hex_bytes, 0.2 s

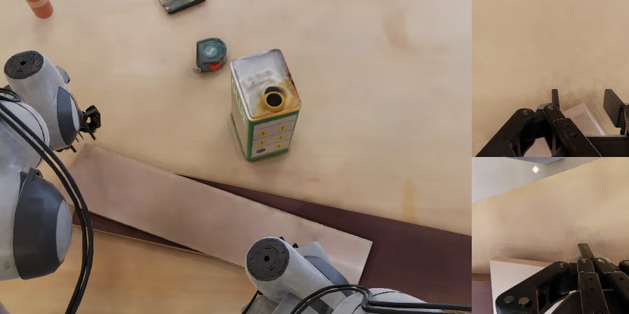R 130 1062 102, 24 97 -7, -91 25 34, 0. L -371 1064 463, 0 100 0, 80 0 60, 50. Camera 1099, 0 93 37, 100 0 0

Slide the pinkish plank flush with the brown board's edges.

7D38017EC7F9802805FFF7BC7EB7E78008008006C1
